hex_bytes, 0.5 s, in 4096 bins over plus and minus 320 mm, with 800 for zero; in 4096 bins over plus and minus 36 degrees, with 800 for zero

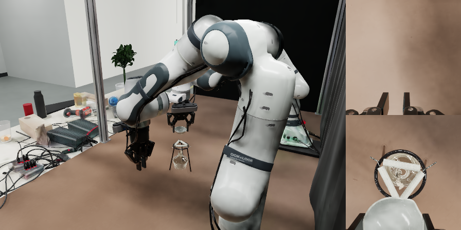R 39 565 1248, -1 100 3, -98 0 -18, 67. L -124 564 909, 1 100 -2, 68 1 74, 21. Camera 757, 0 36 93, 100 0 0

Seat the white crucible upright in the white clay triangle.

8008038028138017F9B107FE7FE7FC7FD807808C4C
